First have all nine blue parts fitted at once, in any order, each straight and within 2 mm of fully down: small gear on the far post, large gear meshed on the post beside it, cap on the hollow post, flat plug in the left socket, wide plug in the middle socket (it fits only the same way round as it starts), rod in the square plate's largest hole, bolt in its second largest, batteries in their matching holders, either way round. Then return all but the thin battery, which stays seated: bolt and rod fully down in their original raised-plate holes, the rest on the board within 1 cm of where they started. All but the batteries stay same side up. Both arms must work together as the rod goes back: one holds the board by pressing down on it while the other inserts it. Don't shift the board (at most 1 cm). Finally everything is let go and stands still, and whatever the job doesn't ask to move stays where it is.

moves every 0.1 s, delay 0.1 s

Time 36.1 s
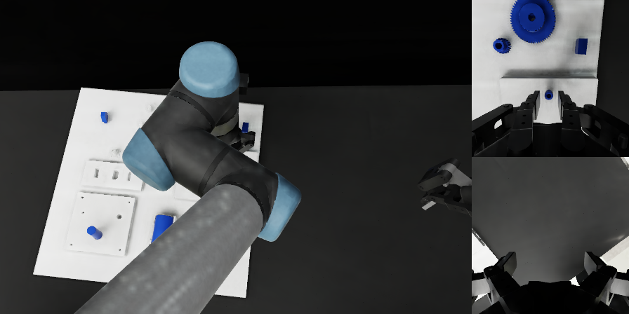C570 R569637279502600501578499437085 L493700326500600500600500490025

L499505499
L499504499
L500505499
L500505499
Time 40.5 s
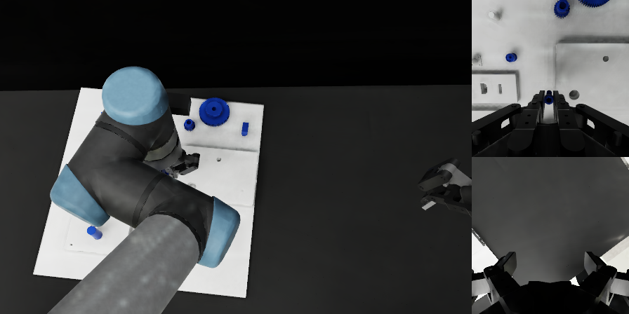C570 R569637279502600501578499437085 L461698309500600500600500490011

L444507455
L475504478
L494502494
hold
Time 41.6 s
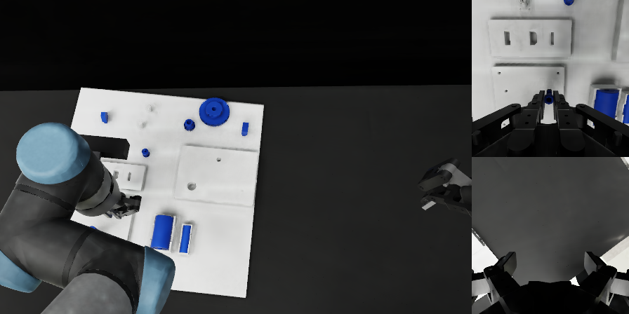C570 R569637279502600501578499437085 L447700297500600500600500490011

L500504499
L500504499
L500504499
L500503499
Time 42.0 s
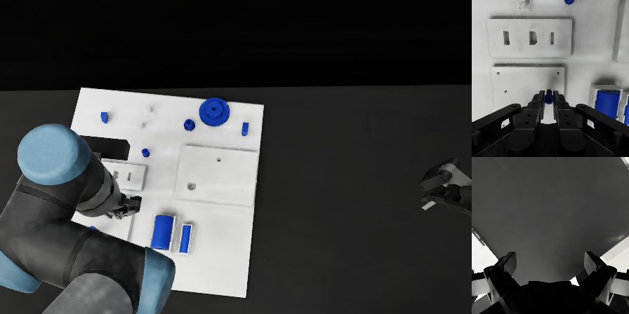C570 R569637279502600501578499437085 L447701297500600500600500490011

L500503499
L500503499
L500503500
L500502500
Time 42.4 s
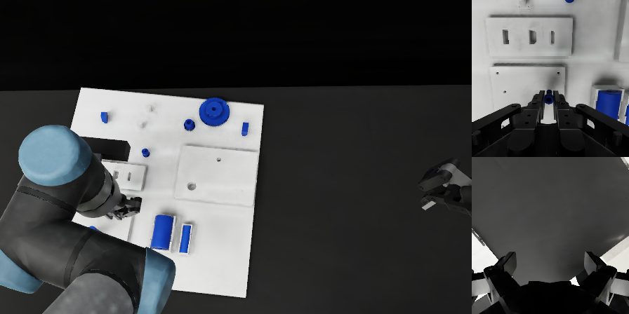C570 R569637279502600501578499437085 L447701297500600500600500490011

hold
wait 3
L500501500
L500502500
L500502500
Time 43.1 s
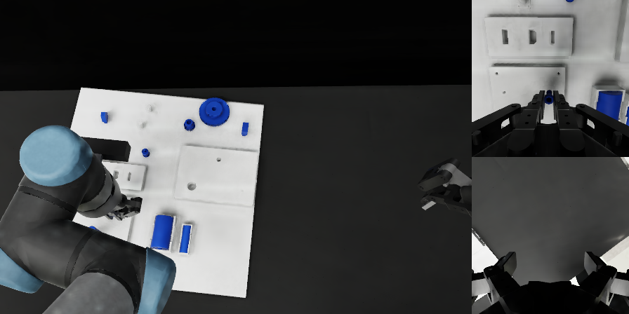C570 R569637279502600501578499437085 L447702297500600500600500490011

L500502500
L500503500
L500503500
L500503500
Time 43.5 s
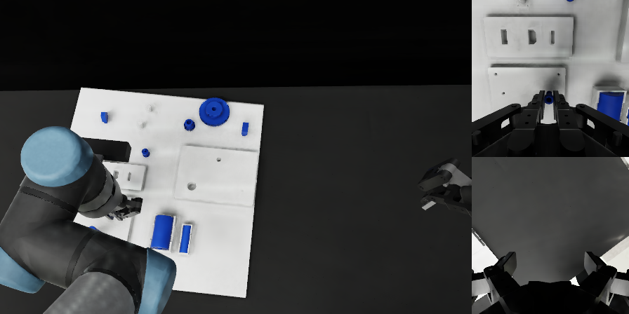C570 R569637279502600501578499437085 L447703297500600500600500490011

hold
hold
hold
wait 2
L500500500501500500514
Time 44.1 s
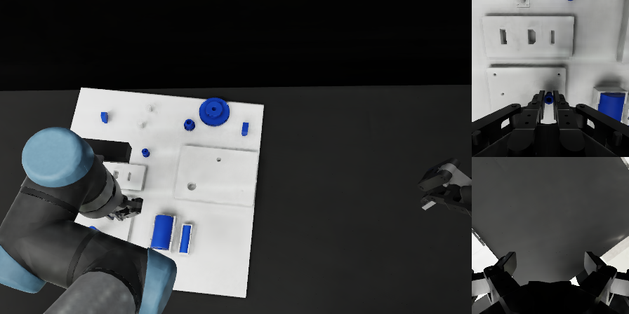C570 R569637279502600501578499437085 L447703297500600500600500490011

L500500500501500500514
L500500500500500500514
L500499500500500500506
L500488500
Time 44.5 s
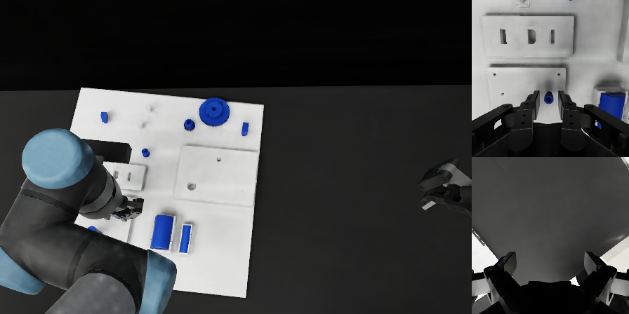C570 R569637279502600501578499437085 L447703297500600500600500490025

L500477500
L500480501
L500491501
hold
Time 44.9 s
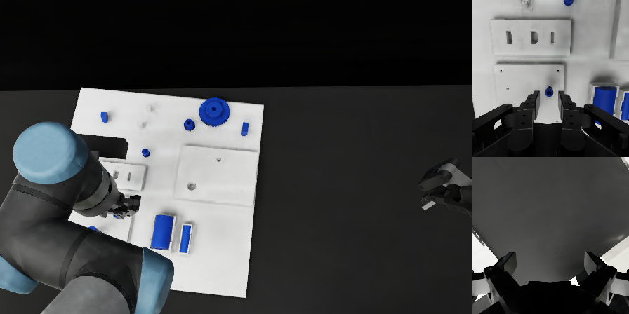C570 R569637279502600501578499437085 L447698297500600500600500490025

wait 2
L500498508
L499496527500498500500
L497495553
L492497575500496500500
